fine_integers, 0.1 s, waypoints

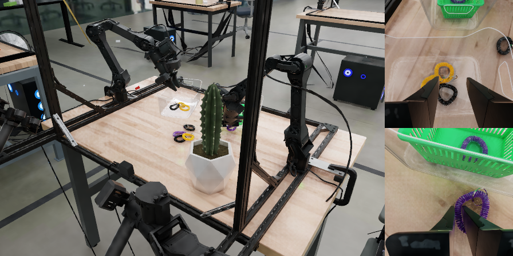R 84 -121 29, 45 35 -82, 62 -79 1, 10. L 119 194 123, 19 -53 -82, -94 -35 1, 33. Camera -941 -711 695, 69 53 -50, 61 -80 0
8372,-12072,2941,-26752,-9331,-8407,957,11899,19422,12340,22282,-15386,6781,3326

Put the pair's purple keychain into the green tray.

7167,-12176,7628,-26719,-9264,-8488,274,11898,19421,12325,22278,-15407,6760,3444
